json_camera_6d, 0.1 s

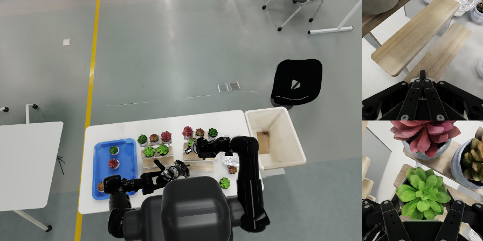R 75 159 1215, -14 11 98, 89 -41 17, 70. L 43 292 1281, 53 -4 85, 60 72 -34, 0. Camera 1356, -1 -41 -91
{"right": {"position": [0.075, 0.159, 1.215], "rotation": [-0.425, -0.905, 0.039, 0.894, -0.412, 0.173], "gripper": 0.070}, "left": {"position": [0.043, 0.292, 1.281], "rotation": [0.600, -0.690, -0.405, 0.601, 0.723, -0.342], "gripper": 0.000}}

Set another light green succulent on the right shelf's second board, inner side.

{"right": {"position": [0.076, 0.160, 1.219], "rotation": [-0.426, -0.904, 0.047, 0.895, -0.413, 0.171], "gripper": 0.082}, "left": {"position": [0.043, 0.292, 1.281], "rotation": [0.600, -0.690, -0.405, 0.601, 0.722, -0.341], "gripper": 0.000}}
